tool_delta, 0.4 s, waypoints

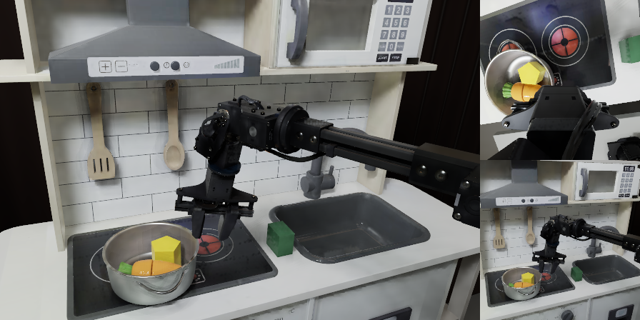R -27 272 436, -16 98 13, 98 14 15, 22. Camera 351, 2 38 93, 100 -4 0

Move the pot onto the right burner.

R495488504501497503499
